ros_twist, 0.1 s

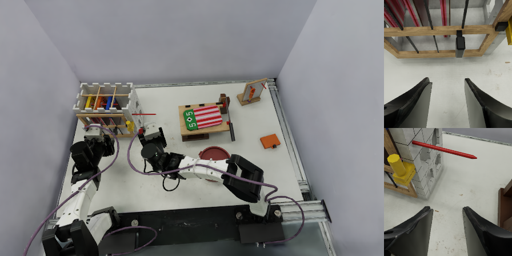R 332 130 199, 94 27 -19, 27 -96 1, 37. L 336 335 151, 92 -7 -37, -8 -100 0, 40. Camera -99 -21 995, 49 -3 -87, -7 -100 -1

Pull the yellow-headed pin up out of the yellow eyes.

right_twist: {linear: {x: 0.018, y: 0.132, z: -0.011}, angular: {x: -0.04, y: -0.01, z: 0.14}}
right_gripper: {position: 0.033}
left_twist: {linear: {x: 0.000, y: -0.002, z: 0.004}, angular: {x: 0.00, y: 0.00, z: 0.00}}
left_gripper: {position: 0.040}
